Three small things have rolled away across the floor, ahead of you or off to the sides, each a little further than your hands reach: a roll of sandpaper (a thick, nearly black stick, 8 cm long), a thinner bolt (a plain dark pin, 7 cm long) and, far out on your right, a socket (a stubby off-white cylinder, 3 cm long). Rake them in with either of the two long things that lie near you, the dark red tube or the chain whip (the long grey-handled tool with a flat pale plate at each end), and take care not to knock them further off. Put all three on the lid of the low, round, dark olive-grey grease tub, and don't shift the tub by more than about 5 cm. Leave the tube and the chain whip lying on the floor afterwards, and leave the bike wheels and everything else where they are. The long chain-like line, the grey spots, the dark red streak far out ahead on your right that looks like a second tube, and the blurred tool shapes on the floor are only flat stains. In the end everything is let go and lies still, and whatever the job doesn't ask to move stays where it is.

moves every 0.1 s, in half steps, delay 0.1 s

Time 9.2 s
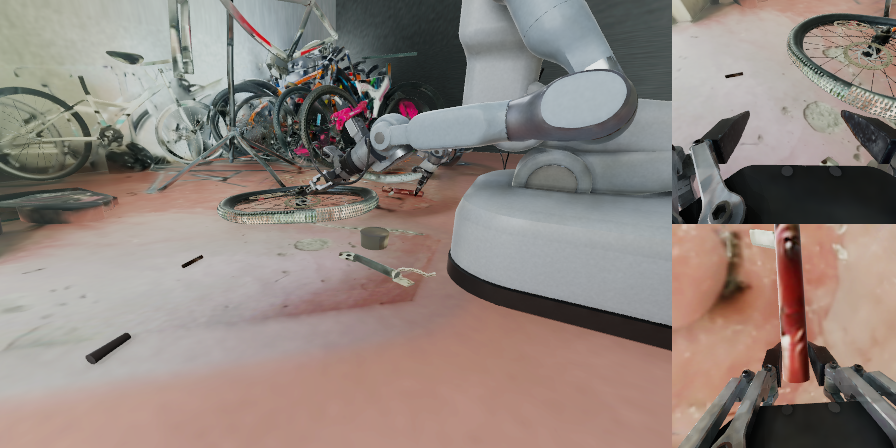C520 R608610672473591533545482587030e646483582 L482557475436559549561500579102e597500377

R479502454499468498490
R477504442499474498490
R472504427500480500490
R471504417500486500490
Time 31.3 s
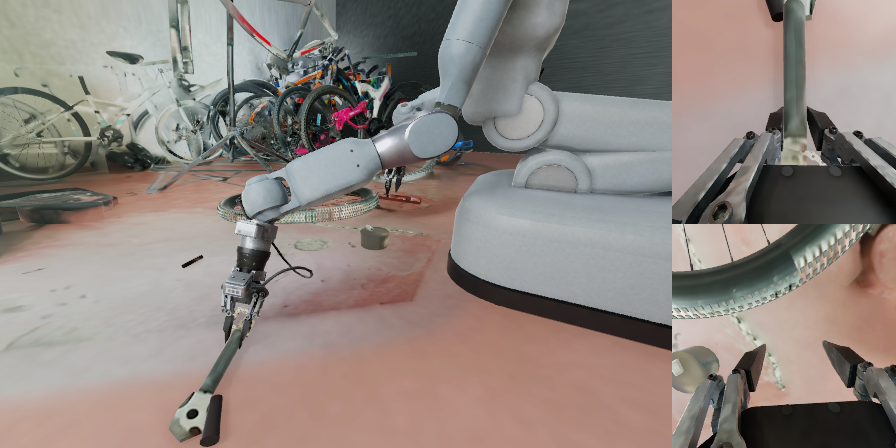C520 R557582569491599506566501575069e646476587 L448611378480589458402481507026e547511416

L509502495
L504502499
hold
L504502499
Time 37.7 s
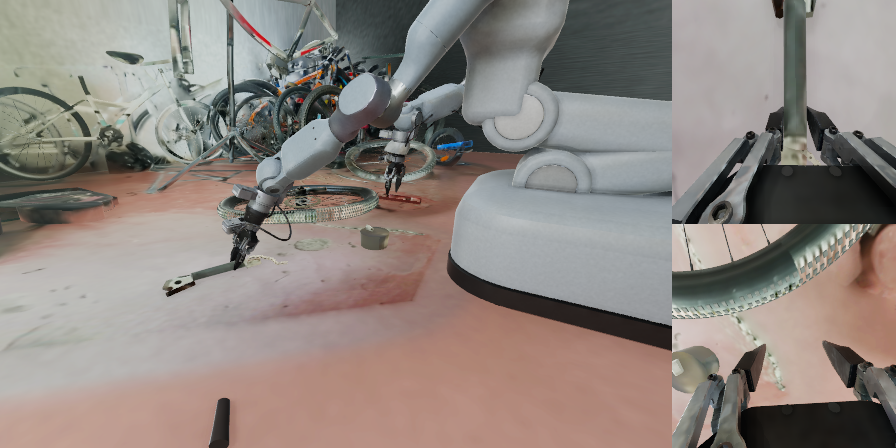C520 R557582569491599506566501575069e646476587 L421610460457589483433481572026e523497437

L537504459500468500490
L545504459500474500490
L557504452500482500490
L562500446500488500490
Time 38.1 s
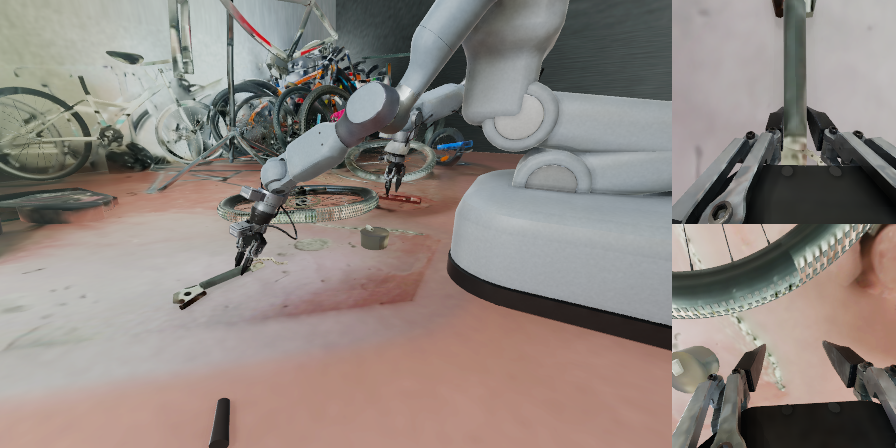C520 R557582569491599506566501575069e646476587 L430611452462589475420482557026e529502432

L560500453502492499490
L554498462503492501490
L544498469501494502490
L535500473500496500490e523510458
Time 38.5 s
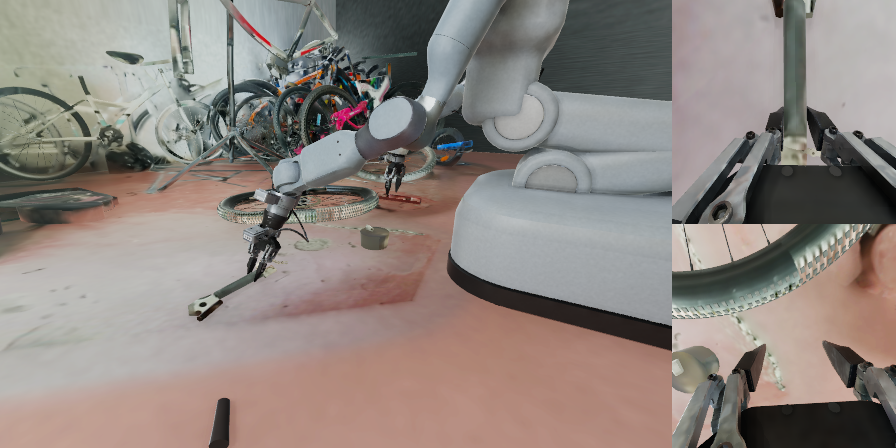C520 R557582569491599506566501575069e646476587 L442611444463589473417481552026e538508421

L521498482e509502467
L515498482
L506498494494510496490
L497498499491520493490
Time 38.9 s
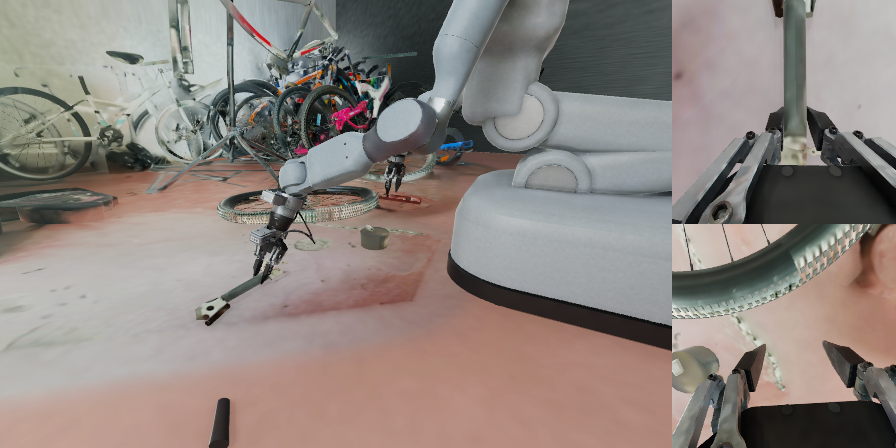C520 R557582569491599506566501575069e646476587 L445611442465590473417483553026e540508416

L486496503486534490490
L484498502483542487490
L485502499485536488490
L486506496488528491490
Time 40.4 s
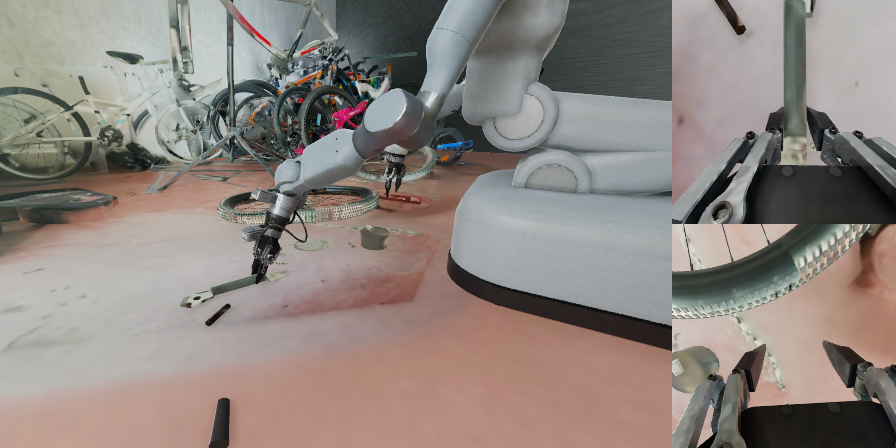C520 R557582569491599506566501575069e646476587 L442611443465590474438498578026e535506415

L499500498500500500518
L500502500500500500516
L503504501499498498505
hold
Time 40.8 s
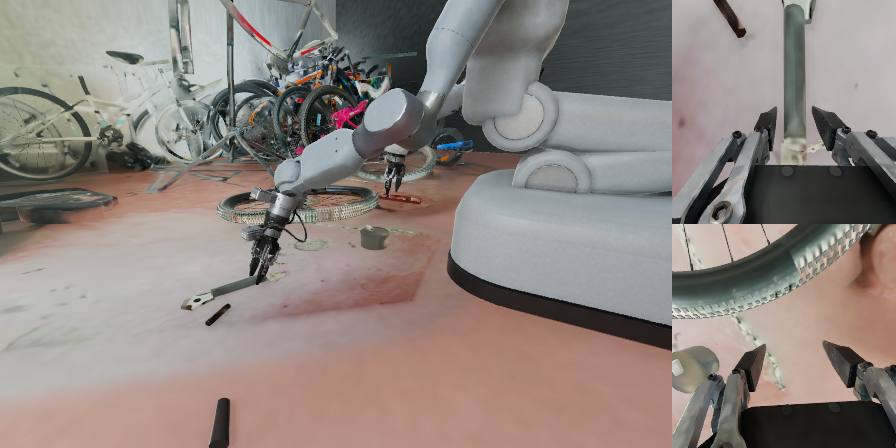C520 R557582569491599506566501575069e646476587 L441611443465590473437499578042e535506415

hold
hold
L502480499
L503460501
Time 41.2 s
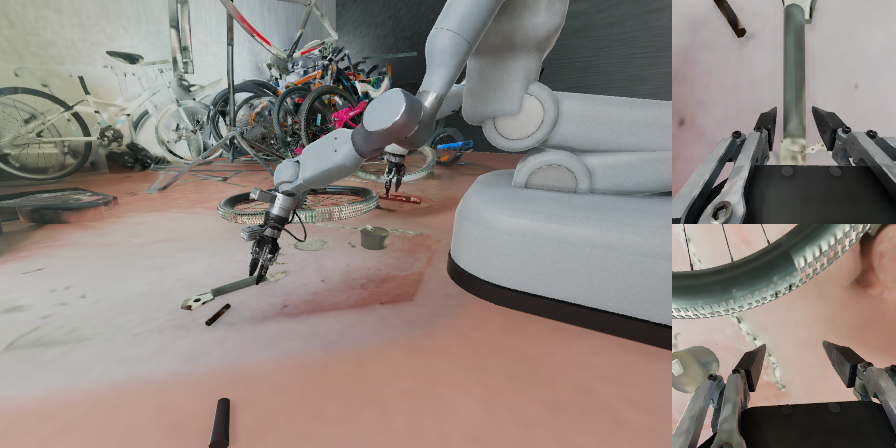C520 R557582569491599506566501575069e646476587 L442610443466590472437500578042e534505414

L493446492503498501500
L491446480504494501500
L482456445509478501500
L474466422513464502500
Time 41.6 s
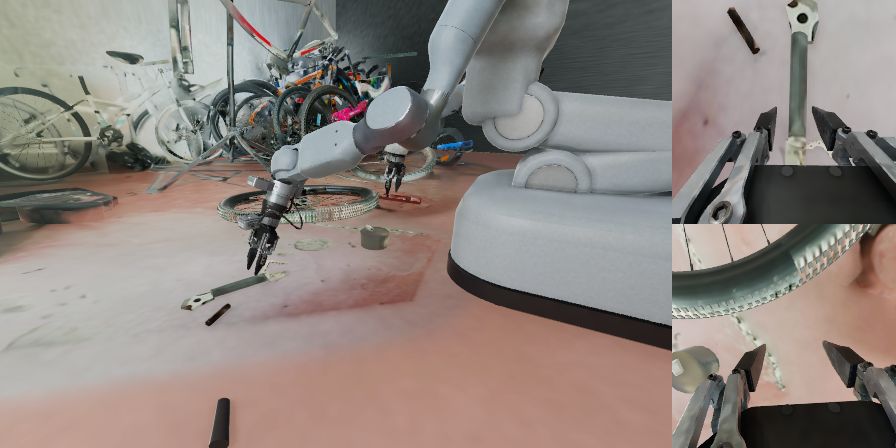C520 R557582569491599506566501575069e646476587 L441601439467591474432497573042e535505409

L472480404515452501500
L473490406515448501500
L472504404515452499500
L470512404515454499500
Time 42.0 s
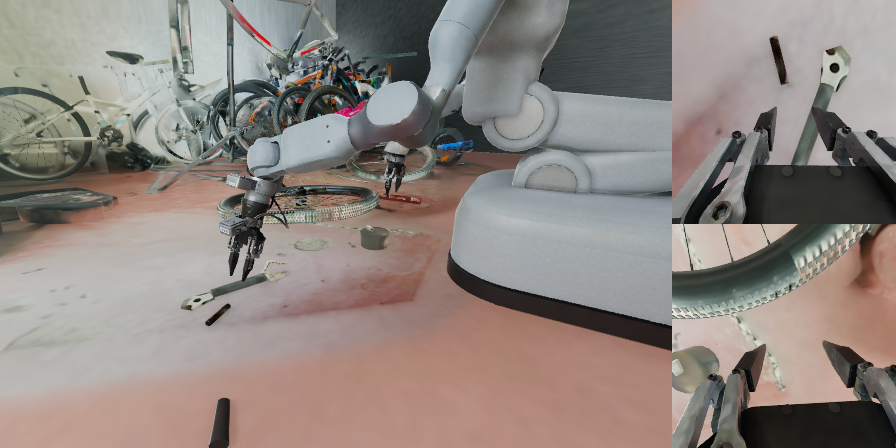C520 R557582569491599506566501575069e646476587 L435599420476594474412490546042e533503406

L476524421508468499500
L485532446504482501500
L496522476504492499500
L501508491
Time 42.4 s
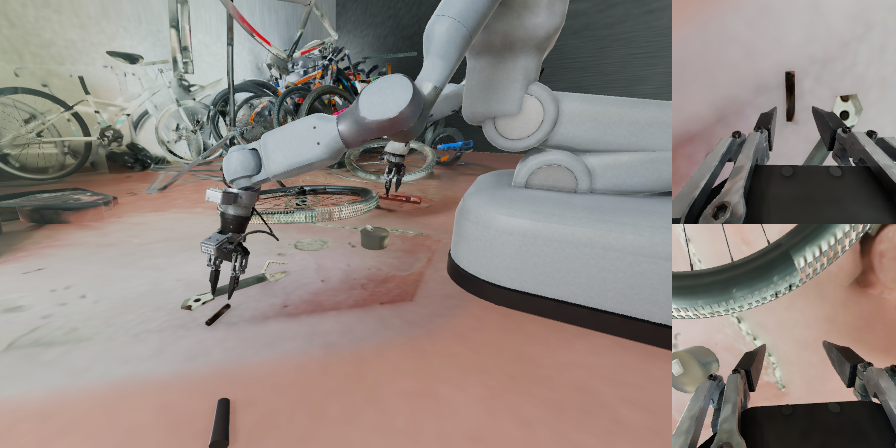C520 R557582569491599506566501575069e646476587 L432603408480595475406488531042e529501406

hold
hold
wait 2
L497514497
L495530491
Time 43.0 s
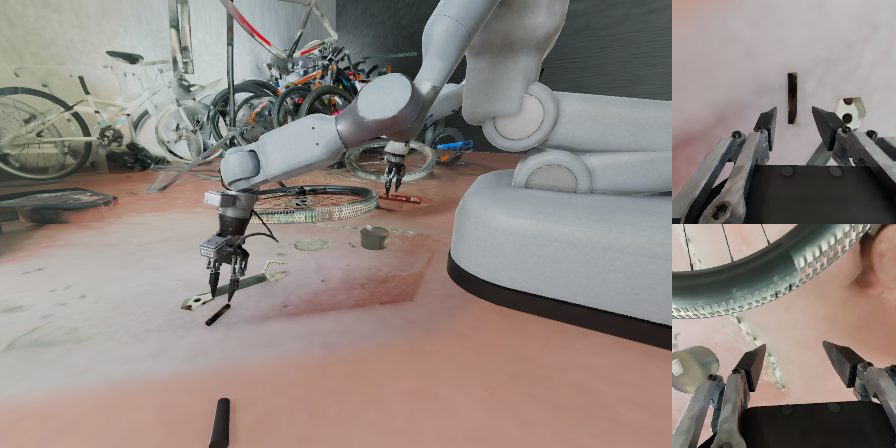C520 R557582569491599506566501575069e646476587 L431604408480595475406488531042e528500407

L497534491
L499532492
L498522494
L501516496
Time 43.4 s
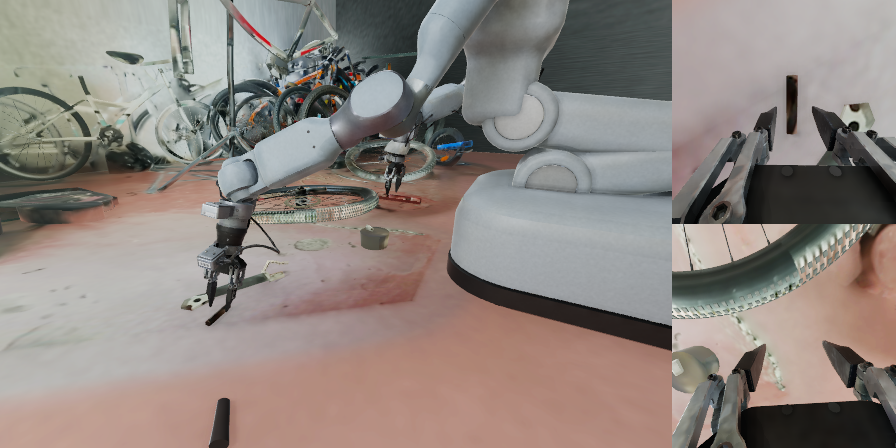C520 R557582569491599506566501575069e646476587 L430610407480595476406488531042e525499410

L501508497498502501460
L502504499498502501460
L501502502500502500468
L501500502500502500488
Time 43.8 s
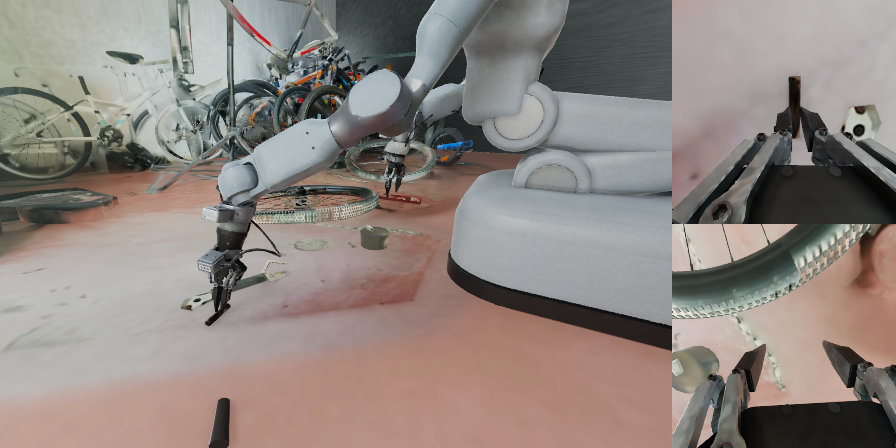C520 R557582569491599506566501575069e646476587 L430610406479595475406488531001e525498411

L504504501
L504504499
L504504499
L504502499
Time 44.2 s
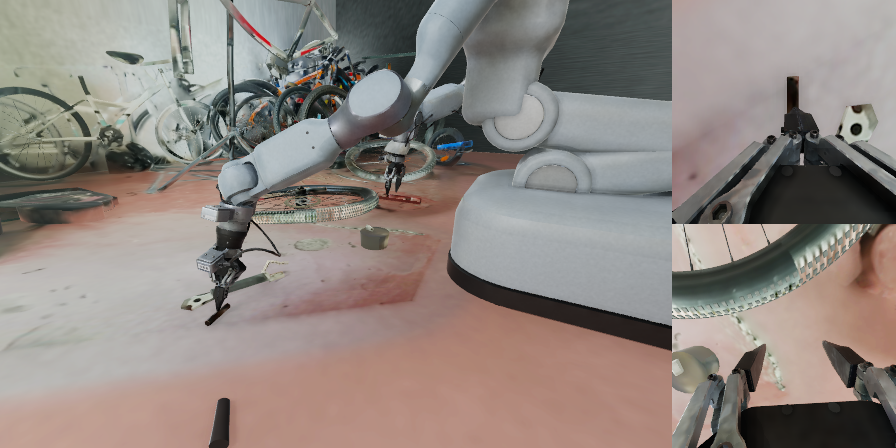C520 R557582569491599506566501575069e646476587 L430610407479595475406487532000e525499410

L504502499
L504502499
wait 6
L502496499499500498534
L502490499499500498534
L504492499499498498528
L500498500500500500511
L491494503
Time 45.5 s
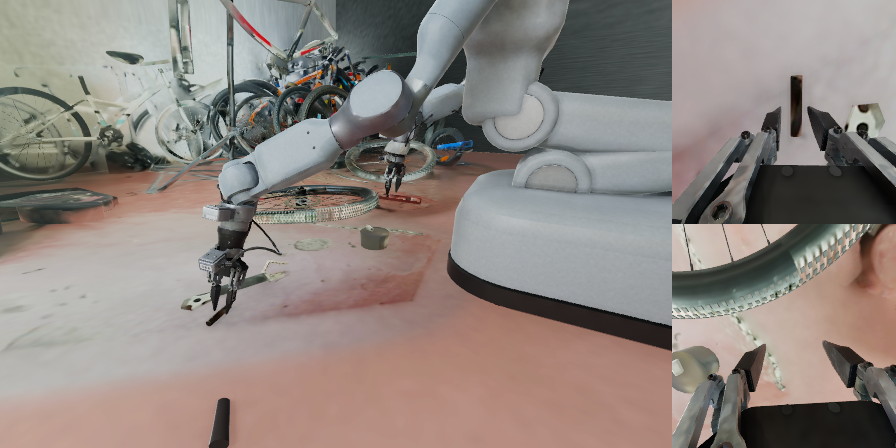C520 R557582569491599506566501575069e646476587 L432610406481595475406490532033e525499410

L491494503
L491492503
L491492503
L492494501
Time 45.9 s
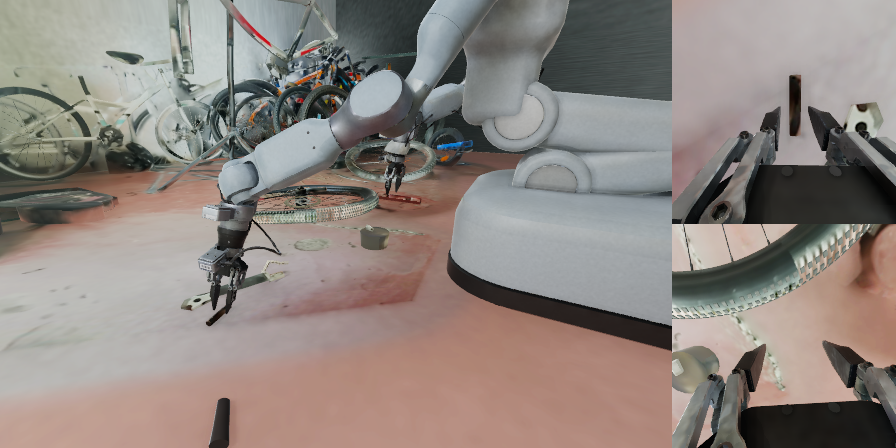C520 R557582569491599506566501575069e646476587 L431610407481595475406489532033e525499410

L496496499
L496498499
hold
hold
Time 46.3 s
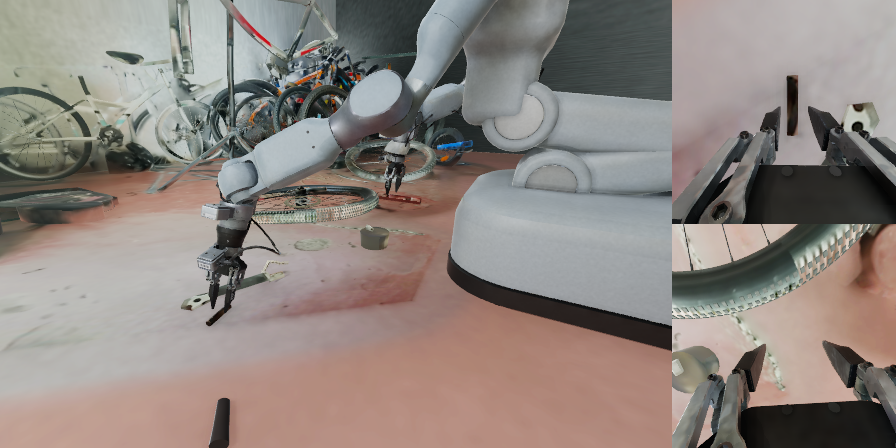C520 R557582569491599506566501575069e646476587 L430609407480595475406489532033e525499410

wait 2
L502508499
L502516499
L502518499
L503516501
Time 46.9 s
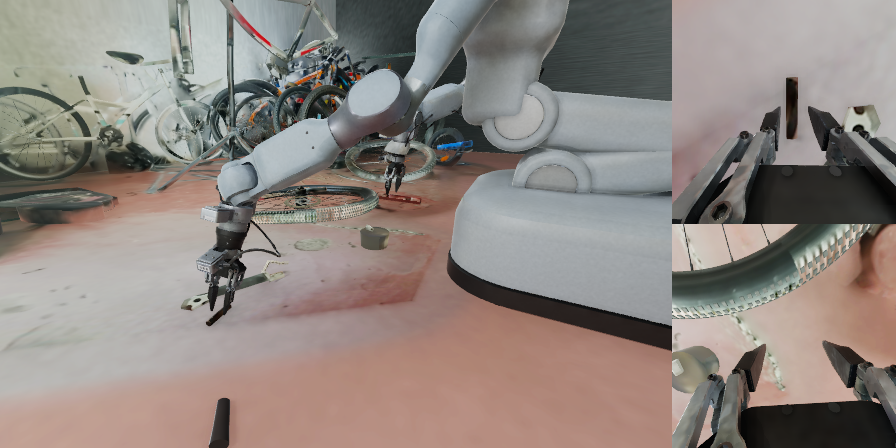C520 R557582569491599506566501575069e646476587 L430611406480595475406488532033e524498411

L503510501500500500466
L503506503500500500466
L503502503500500500477
L503502503500500500487
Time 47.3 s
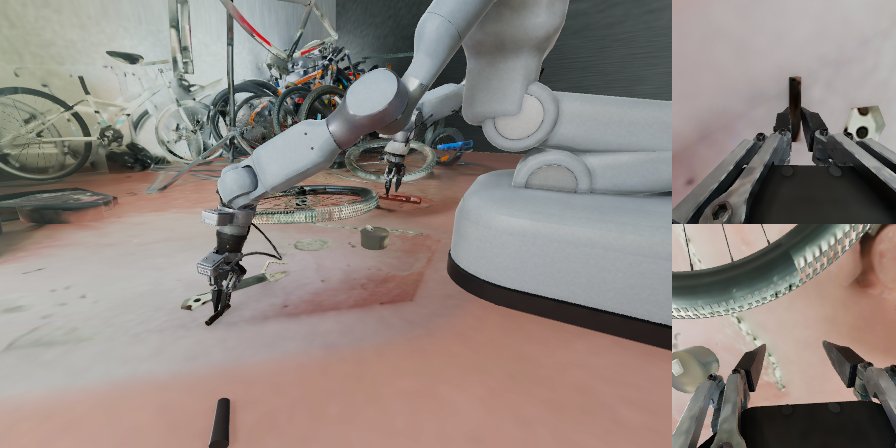C520 R557582569491599506566501575069e646476587 L430612406480595475406488531013e523498412

L503502503500500500487
L503502501500500500487
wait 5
L507480508
L514458514
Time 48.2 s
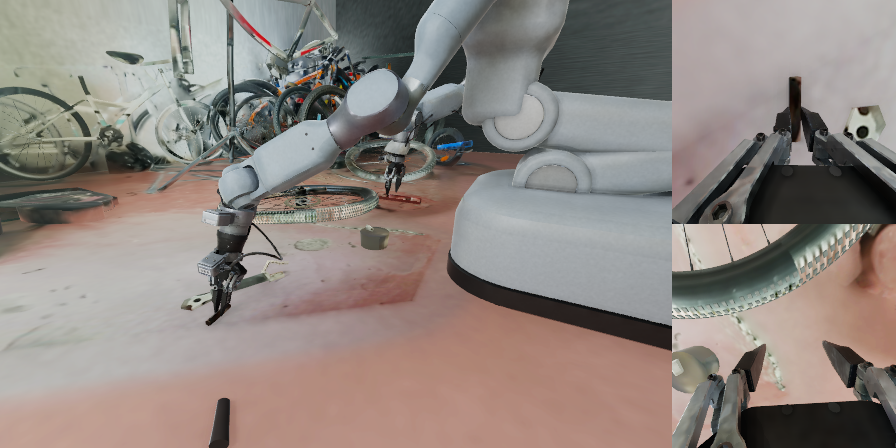C520 R557582569491599506566501575069e646476587 L432612407481595475406489531013e527499410

L531438540501514502490
L548426564499526504490
L572436589501542504490
L580444599501552504490
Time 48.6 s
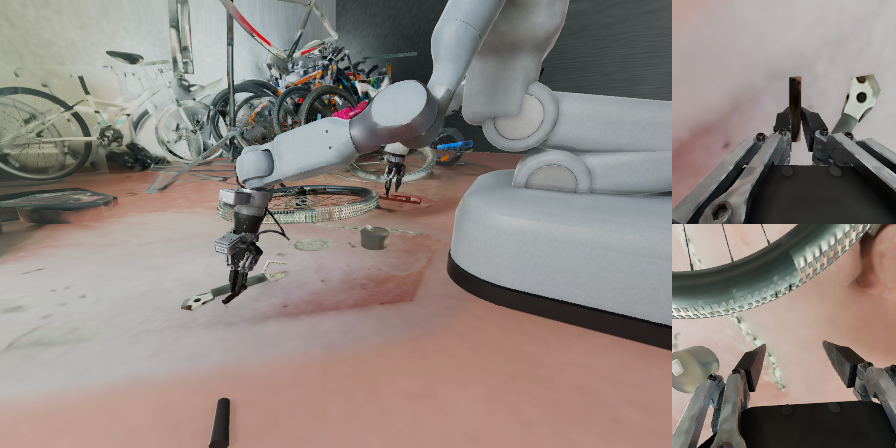C520 R557582569491599506566501575069e646476587 L442600418477595478412489546013e538504400

L584456593501558502490
L582462592501560502490
L579468584501560502490e550498455
L578474583500560500490e541496460
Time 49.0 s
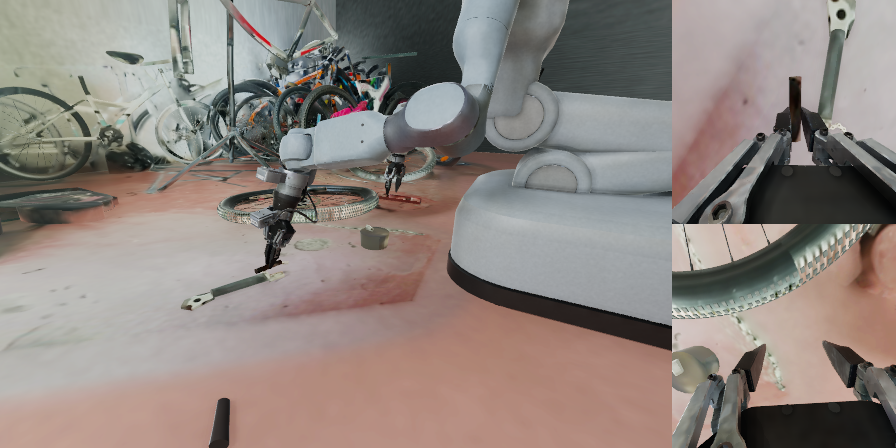C520 R557582569491599506566501575069e646476587 L459593436470595490438489577013e550505389

L578480581500558500490
L572480578501558502490
L574482578501560502490
L576484577500560500490
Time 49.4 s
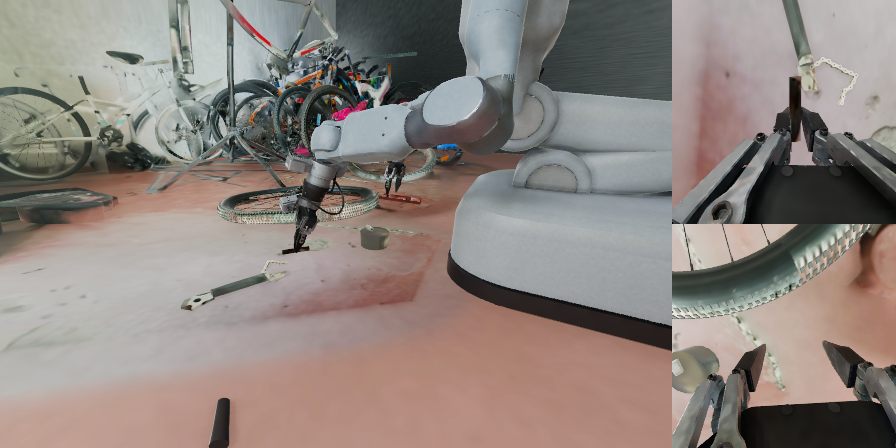C520 R557582569491599506566501575069e646476587 L475590452468595503474488596013e555503382

L579486578500560500490
L577488579501558502490
L582490581500558500490
L585492582500560500490
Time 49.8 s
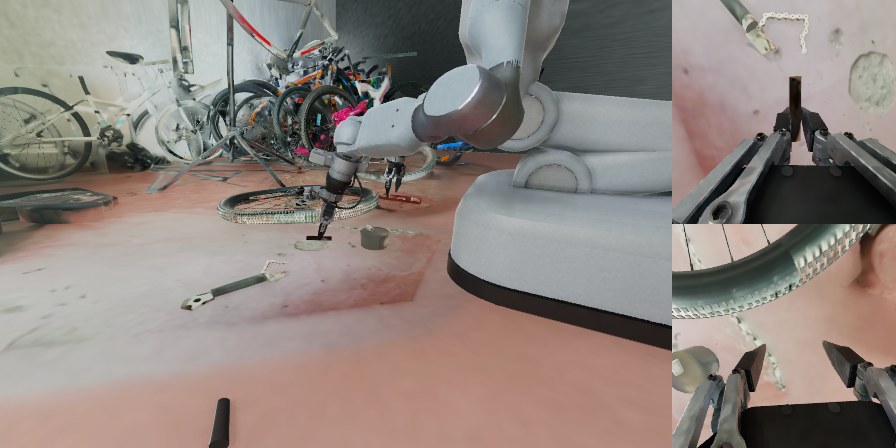C520 R557582569491599506566501575069e646476587 L491588467473595515515488598013e552500378

L585490591500560500490e446480502
L590492593500558500490e439484513
L594494598501554502490
L599500599500548500490
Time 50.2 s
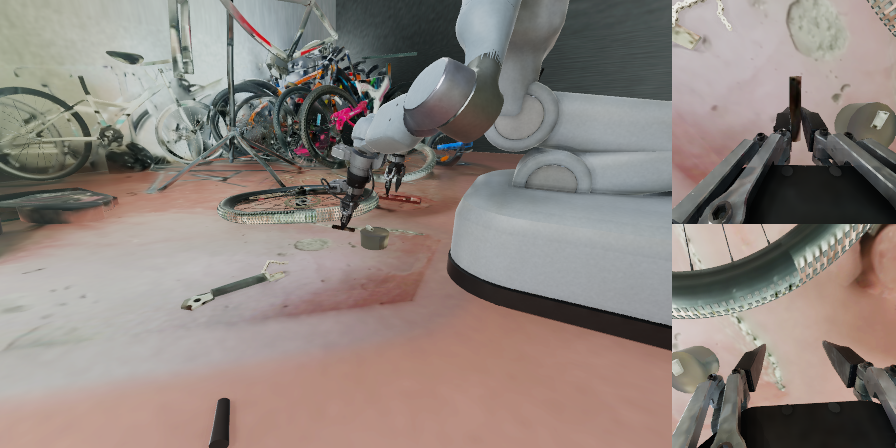C520 R557582569491599506566501575069e646476587 L509587485480595525553489584013e546499381

L599506599502532499490e475522560
L588510592502518499490e482524568
L567520563498508501490
L546526545
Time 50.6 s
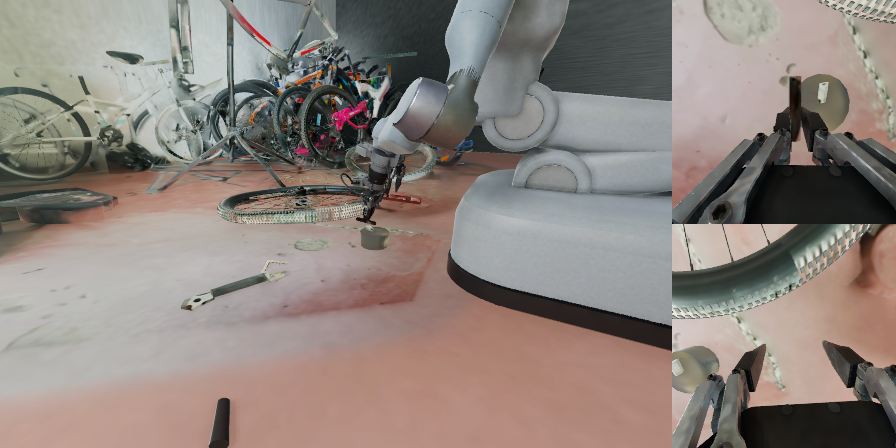C520 R557582569491599506566501575069e646476587 L527589504485595529565487575013e543503391

L517520517e485502522
L503508503e477492506
L488500496
L494500496
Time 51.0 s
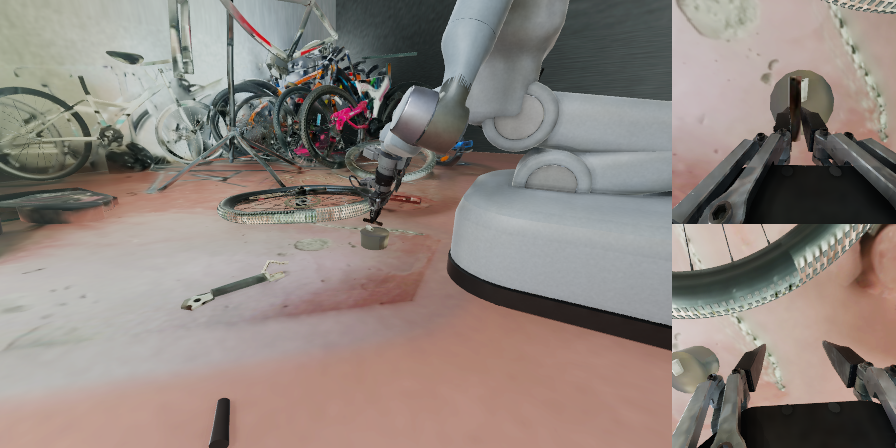C520 R557582569491599506566501575069e646476587 L530591507485595528565488575013e542505396

L496502495
L497502497
hold
hold
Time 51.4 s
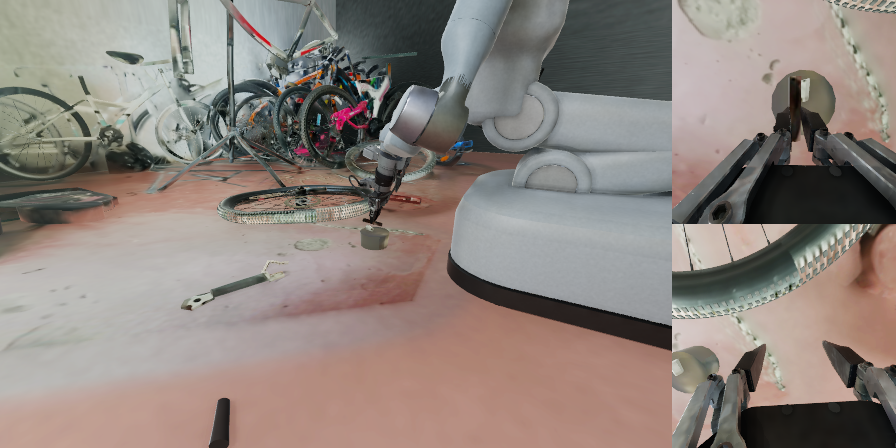C520 R557582569491599506566501575069e646476587 L530591506485595528565488575013e541505396

L497516499
L496534499
L496538499e474490509
L498534501e468488511
L496524499
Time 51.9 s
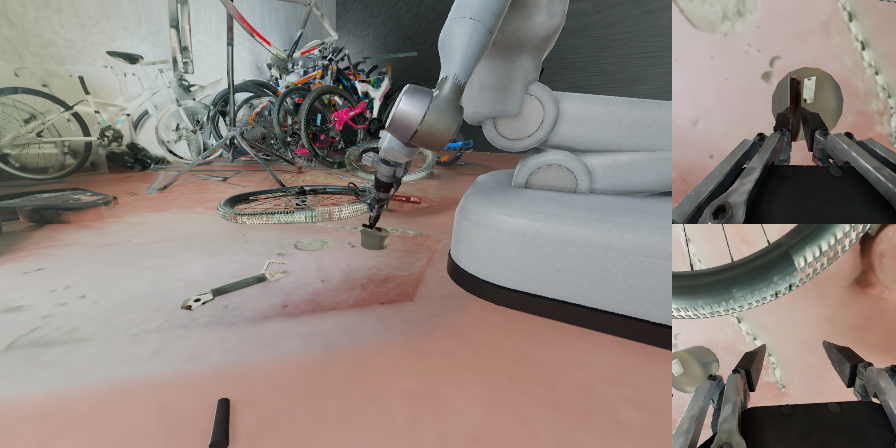C520 R557582569491599506566501575069e646476587 L529597507485595528565488575013e540504397

L499518496
L500508500500500500514
L501502502502500499512e476488504
L501500504502502499510e476488504
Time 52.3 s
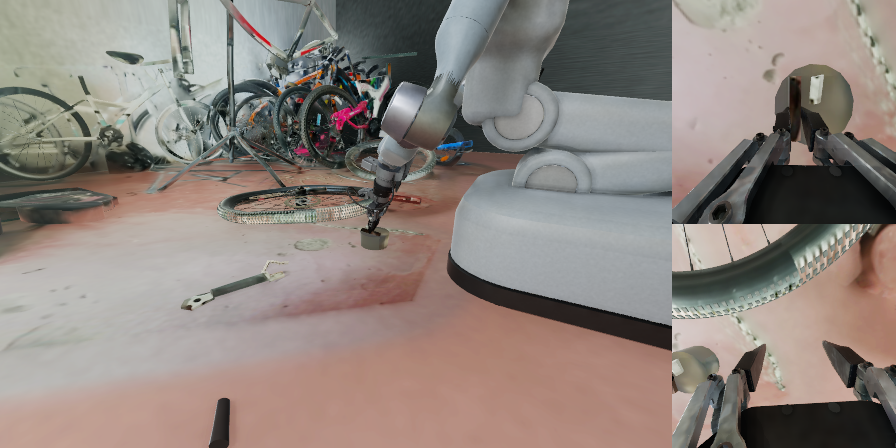C520 R557582569491599506566501575069e646476587 L529600506485595528564487576022e537503398

hold
hold
hold
hold
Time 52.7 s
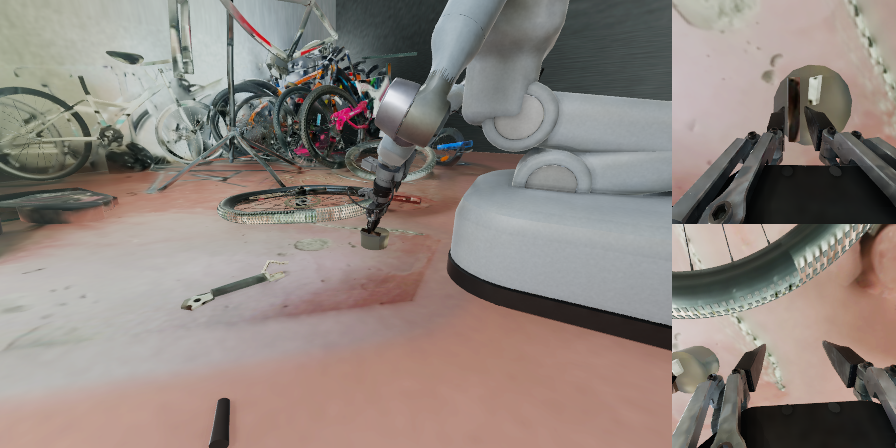C520 R557582569491599506566501575069e646476587 L529600506485595528565488575024e535502398

hold
L500478500
L500454500
L491450486
L482458473
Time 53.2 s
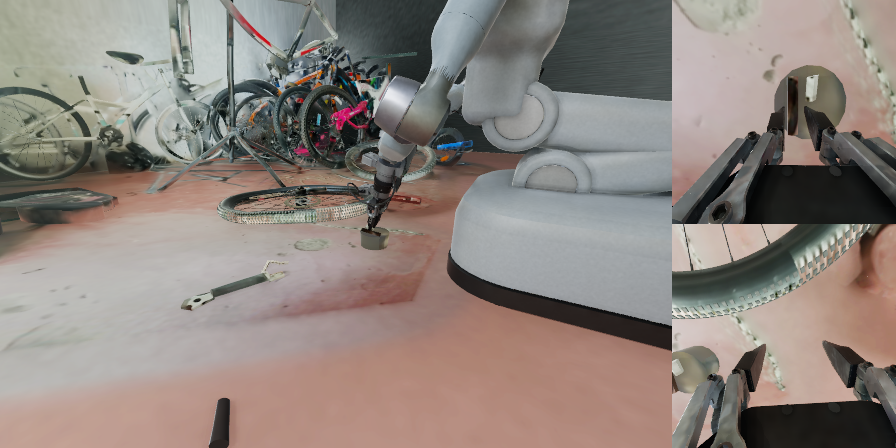C520 R557582569491599506566501575069e646476587 L529593505486595529566488574024e534499394

L464474428500490500500e476456438
L454480400500480500500e482446419
L442488378499466503505
L448490376500456500505
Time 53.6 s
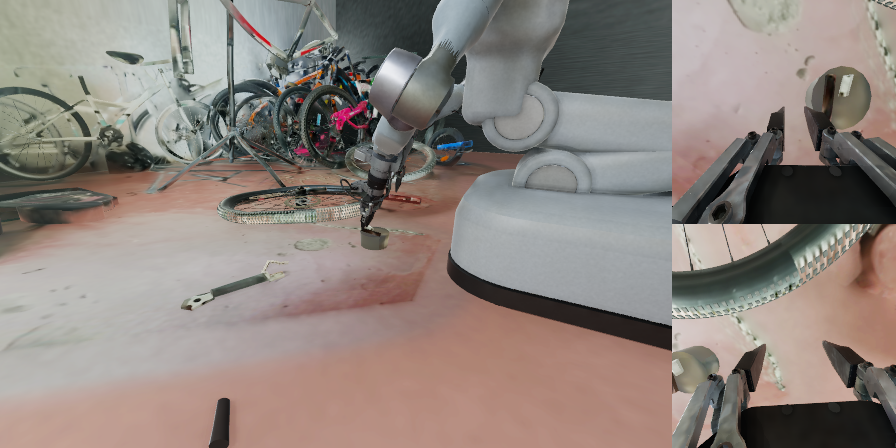C520 R557582569491599506566501575069e646476587 L519590486481595526554488583025e532491381

L446496371500448500508
L441498370500444500505
L447500375500442500507e537464438
L447500381500442500505e537472449
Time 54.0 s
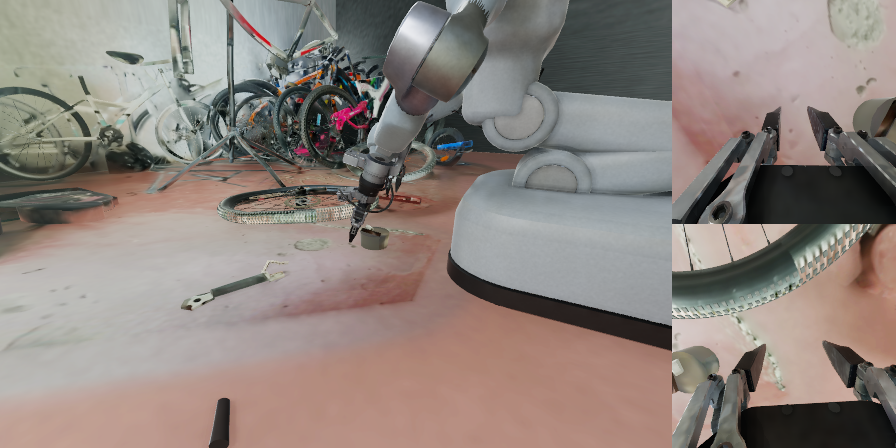C520 R557582569491599506566501575069e646476587 L507589460472595517517488598033e536482367

L453504387499440498507
L447504387498440501505
L450504390498440501506
L450504388498440501500
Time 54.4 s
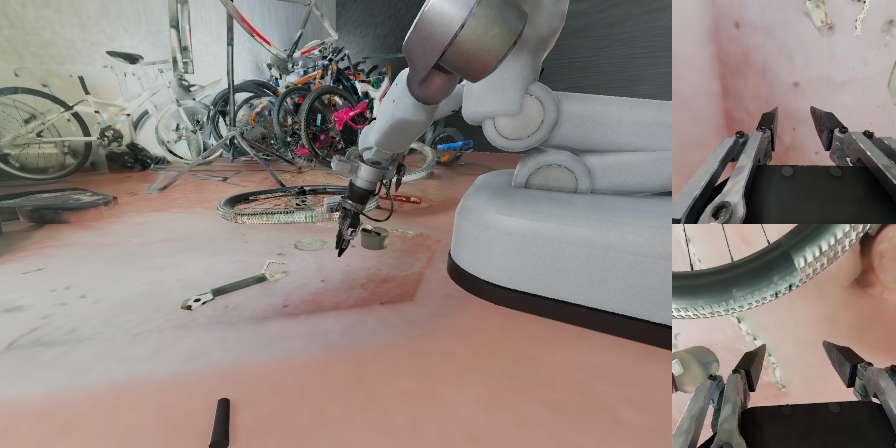C520 R557582569491599506566501575069e646476587 L498590439469595504474488596040e541477359

L450506390498440501506
L448506391498440501505e524496485
L449506393498440501506e526502489
L451508392498438501500
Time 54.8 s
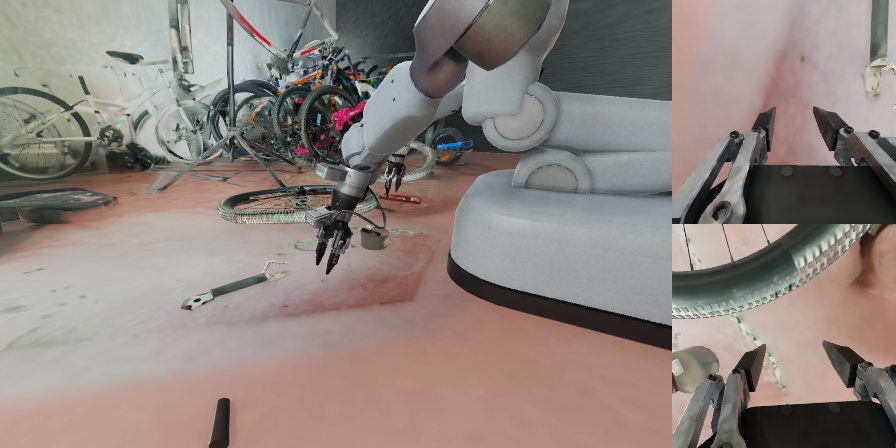C520 R557582569491599506566501575069e646476587 L488591417470595490436488576046e545475356

L450508390498440501500
L450508388498438501500
L446510383498438501500
L447512381498438501500e522532513
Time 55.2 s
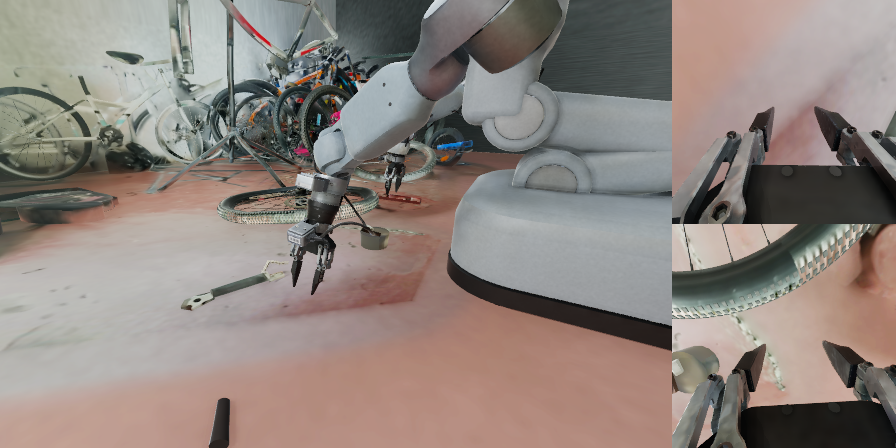C520 R557582569491599506566501575069e646476587 L478593396478595478410489542048e547477356

L444512371498438501500e520540520
L443514370500438500500
L438514363498442501500
L437516363499444503500
